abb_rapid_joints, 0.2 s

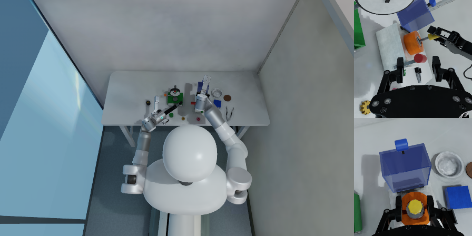R joints 56 11 -47 -77 90 38 -77, 641 -103 155, 73 -13 -67, -18 -98 -1, 36. L joints -12 9 6 -93 -78 43 1, 555 59 137, 71 -70 -11, -22 -36 91, 39. Camera -165 26 1303, 46 3 -89, 7 -100 0
T_ROB_R: MoveAbsJ [55.6,10.8,-46.9,-77.4,90.1,38.3,-77.5], vmax, fine, tool0;
T_ROB_R: g_MoveTo 35.8;
T_ROB_L: MoveAbsJ [-12.0,9.2,6.3,-92.9,-78.2,43.3,1.3], vmax, fine, tool0;
T_ROB_L: g_MoveTo 39.4;

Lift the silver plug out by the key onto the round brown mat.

T_ROB_R: g_MoveTo 37.3;
T_ROB_L: MoveAbsJ [-11.4,8.8,5.4,-93.5,-83.3,43.2,5.6], vmax, fine, tool0;
T_ROB_L: g_MoveTo 40.1;
